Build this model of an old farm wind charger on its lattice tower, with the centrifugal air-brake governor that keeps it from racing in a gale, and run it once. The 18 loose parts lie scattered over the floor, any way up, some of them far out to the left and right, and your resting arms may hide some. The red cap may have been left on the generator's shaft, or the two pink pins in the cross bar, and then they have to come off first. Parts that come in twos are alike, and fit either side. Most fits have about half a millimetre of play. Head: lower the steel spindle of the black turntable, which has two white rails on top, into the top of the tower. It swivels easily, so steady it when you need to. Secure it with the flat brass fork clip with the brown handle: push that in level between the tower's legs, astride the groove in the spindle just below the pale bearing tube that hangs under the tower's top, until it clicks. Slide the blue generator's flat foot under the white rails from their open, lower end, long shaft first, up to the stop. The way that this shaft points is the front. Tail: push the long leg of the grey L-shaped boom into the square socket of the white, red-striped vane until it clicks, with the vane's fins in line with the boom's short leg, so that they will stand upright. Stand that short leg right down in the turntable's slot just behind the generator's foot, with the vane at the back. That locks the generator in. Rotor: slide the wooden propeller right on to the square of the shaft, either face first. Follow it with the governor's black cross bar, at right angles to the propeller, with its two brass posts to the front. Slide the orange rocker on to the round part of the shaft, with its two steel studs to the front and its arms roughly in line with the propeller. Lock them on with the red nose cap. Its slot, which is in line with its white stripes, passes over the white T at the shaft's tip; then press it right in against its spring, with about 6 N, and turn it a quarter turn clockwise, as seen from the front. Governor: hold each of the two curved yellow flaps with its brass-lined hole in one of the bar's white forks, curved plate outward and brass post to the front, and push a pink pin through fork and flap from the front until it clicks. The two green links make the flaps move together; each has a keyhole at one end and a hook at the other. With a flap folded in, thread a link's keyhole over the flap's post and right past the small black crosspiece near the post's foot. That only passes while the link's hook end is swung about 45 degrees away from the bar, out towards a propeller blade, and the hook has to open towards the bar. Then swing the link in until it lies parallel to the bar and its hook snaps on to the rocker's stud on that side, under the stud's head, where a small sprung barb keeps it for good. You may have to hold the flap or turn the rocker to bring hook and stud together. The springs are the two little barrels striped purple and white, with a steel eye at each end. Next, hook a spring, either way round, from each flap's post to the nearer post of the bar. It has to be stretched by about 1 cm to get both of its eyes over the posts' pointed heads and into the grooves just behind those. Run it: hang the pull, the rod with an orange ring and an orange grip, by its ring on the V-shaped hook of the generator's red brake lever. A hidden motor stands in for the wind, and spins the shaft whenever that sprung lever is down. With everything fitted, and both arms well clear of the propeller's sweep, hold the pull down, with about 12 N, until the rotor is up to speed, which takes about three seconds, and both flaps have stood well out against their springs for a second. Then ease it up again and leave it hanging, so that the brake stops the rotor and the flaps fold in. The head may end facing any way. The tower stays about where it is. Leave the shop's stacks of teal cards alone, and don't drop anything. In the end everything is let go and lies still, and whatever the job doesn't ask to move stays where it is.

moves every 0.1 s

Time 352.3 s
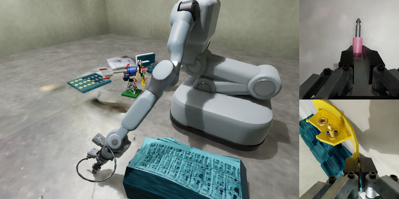C533 R545686664507542590447579467003e604593594 L429690371450586505533514593013e522568410

L502501500
L501501500
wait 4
R500496500 L501496500
R500491500 L501491500
R501485502 L499484499
R503482503 L493477499
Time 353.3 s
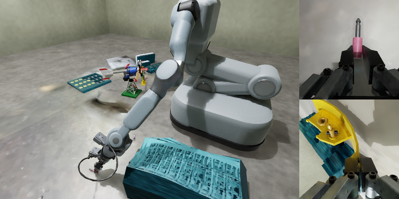C533 R545682663507543590447578467003e606593595 L431688371451587504532513594013e526567408

R502489502e512500497 L491481498
R502496502e507501495 L492489499
R504501500 L495495499
R502500501 L494495499
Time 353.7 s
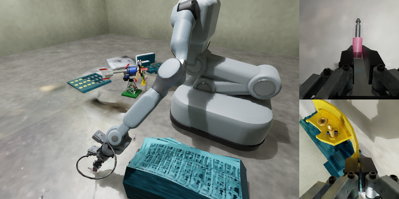C533 R545681663507543590447578467003e608593594 L431686371451587505533514593013e528565406

L494495499
L495496499
L496497499
L498498500
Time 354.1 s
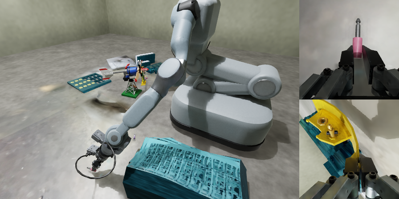C533 R545681663507543590447578467003e608593594 L430685371450587504533514593013e528565406

L498499500
hold
hold
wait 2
R503490496497500501498
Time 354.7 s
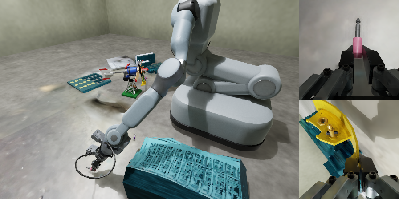C533 R545680663507543590447578467003e610592594 L429685371450586504533514593013e528565406

R505480492495500503498
R508471479491500507498
R511470467485500510498e554488495
R513468462483500512498e558484491
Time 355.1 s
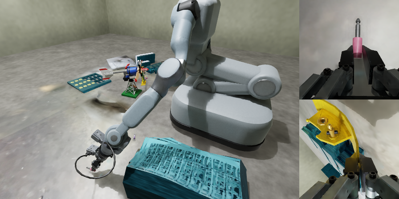C533 R550670654503557582441567455003e627588595 L429685371450586504533514593013e528565406

R514466462483501513498
R513465463483501512498
R512465463483501512498
R508466466484500512498
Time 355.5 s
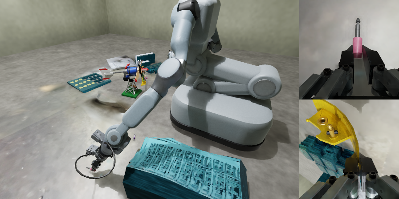C533 R557658640494576565431544443003e646578595 L429685371450586504533514593013e528565406

R505467469484500512498
R501469472484501511498
R497470475484501511498e523467519
R491472478484500512498e519465526
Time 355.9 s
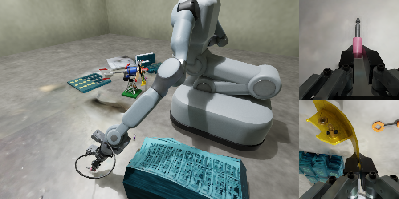C533 R557648628482587545425517436003e657567599 L429685371450586504533514593013e528565406

R489472482485500511498
R487474481484501511498
R485475483485501511498e512468518
R485475485485500511498e510466521
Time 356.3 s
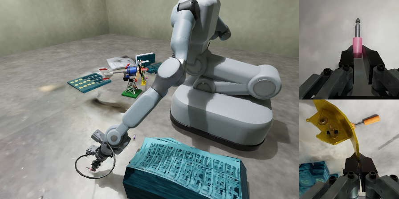C533 R552640621470592526424493436003e663556605 L429685371450586504533514593013e528565406

R485476485485500511498
R485477485484501511498
R484477485484501510498e508478506
R484477486485501510498e506477509
